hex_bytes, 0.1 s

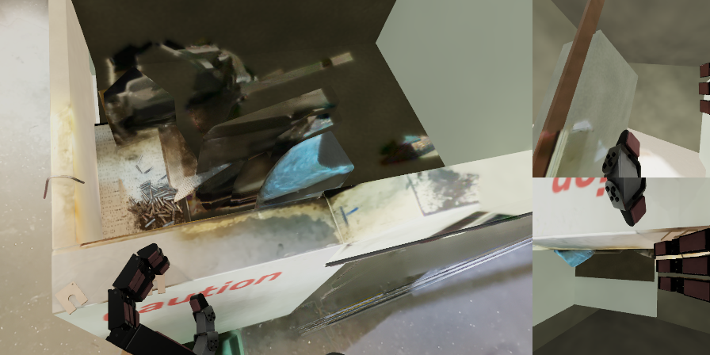R -50 691 160, -31 78 54, -50 -62 61, 73, tips -29 89 164, -20 163 188, -18 189 166, -16 209 138. L -599 613 -97, -22 61 76, 18 79 -58, 122, tips -34 -91 164, 69 -223 214, 64 -250 188, 61 -267 155. Camera 700, 12 86 49, 99 -14 0

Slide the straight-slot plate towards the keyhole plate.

8258087FB800800800627800800800800800800800800800800800800800800800800800800000800800800800800800800800800800800800
